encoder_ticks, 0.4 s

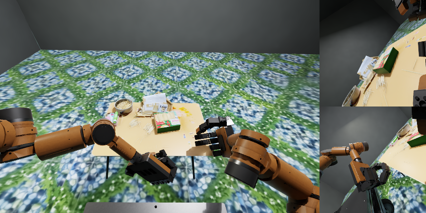R joints 122 -98 48 98 -15 -111 -37, 560 -192 96, 19 97 -13, 4 12 99, 25, tips -96 -80 143, -87 -102 146, -63 -118 142, -37 -90 42, -19 -109 34. L joints -133 -81 -40 71 -74 -56 -38, 493 -12 29, 94 -21 -25, -25 -96 -14, 7, tips -96 84 139, -79 90 136, -53 102 133, -37 90 42, -19 109 34. Torso joints 105. Base. Camera 94 -3 679, 76 -1 -65, 0 -100 2
3438,930,2593,3163,1875,780,1628,25,-96,-80,143,-87,-102,146,-63,-118,142,-37,-90,42,-19,-109,34,536,1125,1594,2855,1204,1417,1621,7,-96,84,139,-79,90,136,-53,102,133,-37,90,42,-19,109,34,105,0,0,2048

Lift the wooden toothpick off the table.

3458,927,2565,3145,1893,765,1668,24,-97,-80,143,-86,-102,146,-62,-118,142,-38,-91,42,-19,-109,34,428,1106,1643,2845,1256,1294,1619,6,-96,84,139,-79,90,136,-52,101,132,-37,90,42,-19,109,34,105,0,0,2048
